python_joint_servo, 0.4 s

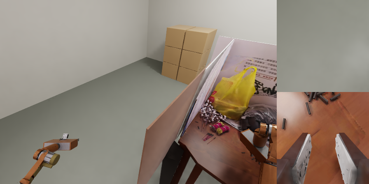R joints 116 -95 -50 -107 -28 108 45, 477 -607 83, 8 -42 -90, -99 -17 -1, 19. L joints 73 99 -93 -83 9 46 -17, 652 451 -25, 73 -1 -68, 0 -100 2, 84. Base. Camera 116 -1 753, 82 0 -58, 0 -100 0
right.servo_j([2.024, -1.650, -0.880, -1.874, -0.485, 1.882, 0.783])
right.gripper.move(0.019)
left.servo_j([1.267, 1.721, -1.631, -1.455, 0.162, 0.804, -0.299])
left.gripper.move(0.084)
base.move(0.000, 0.000, 0.000)

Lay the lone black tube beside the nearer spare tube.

right.servo_j([2.002, -1.650, -0.850, -1.902, -0.443, 1.906, 0.756])
right.gripper.move(0.018)
base.move(0.000, 0.000, 0.001)
